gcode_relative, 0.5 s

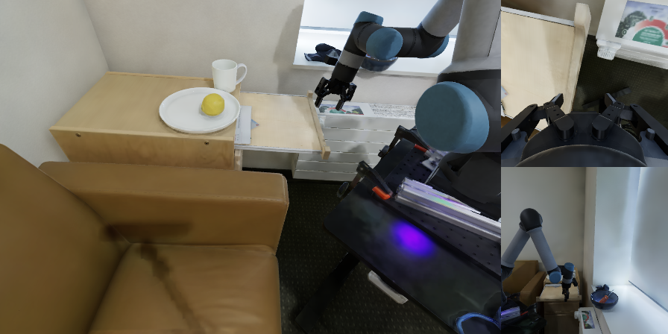R 456 -136 31, 4 23 -97, -51 -83 -22, 85. Camera 108 636 503, 47 -51 -72, -69 -72 6

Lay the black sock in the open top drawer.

G91 G1 X0.8 Y-4.0 Z23.9 A-4.9 B6.2 C6.0 S84.9
